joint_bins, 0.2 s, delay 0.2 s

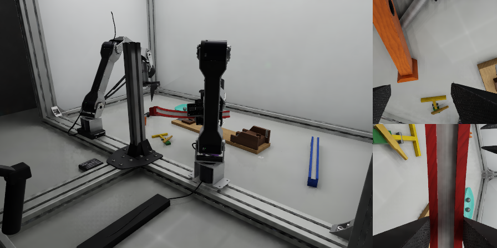R joints 30 83 23 30 -26 -97, 263 -45 126, 43 78 -46, 34 33 88, 28. L joints 14 125 99 -90 20 -35, 324 317 110, -31 -43 -85, 81 -58 0, 62. Camera -594 -693 500, 72 59 -36, 63 -78 0

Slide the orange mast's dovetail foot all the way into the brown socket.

128 128 128 128 128 128 0 132 130 129 127 128 128 181
